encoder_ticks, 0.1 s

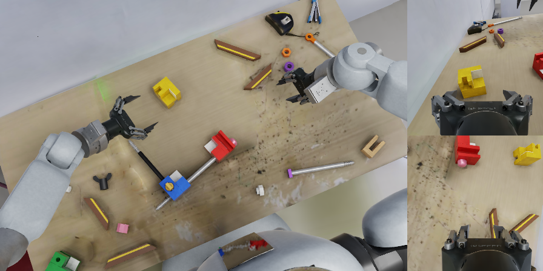R joints -53 15 -10 108 -10 -7 -50, 391 -317 138, 27 28 -92, 92 20 33, 49. L joints 16 -45 61 -71 -40 -12 29, 517 48 86, 24 -80 -55, -97 -18 -16, 92. Camera 145 41 1239, 20 -9 -98, -42 -91 0
1451,2223,1932,3281,1933,1969,1476,49,2232,1534,2746,1243,1587,1916,2383,92

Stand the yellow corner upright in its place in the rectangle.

1451,2223,1932,3281,1933,1969,1476,50,2252,1494,2731,1319,1532,1904,2409,92
